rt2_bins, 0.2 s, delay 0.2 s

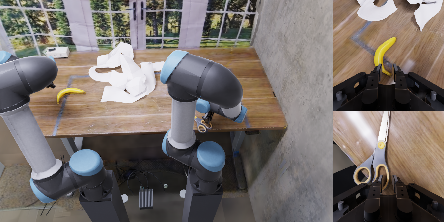R 335 -317 33, 0 0 -100, 78 -63 0, 21. L 550 537 144, 29 -41 -87, -81 -58 0, 23. Camera -543 -37 1143, 65 -4 -76, -6 -100 0

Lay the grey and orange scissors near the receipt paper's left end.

0 128 128 126 128 128 128 191 128 128 128 128 128 128 183
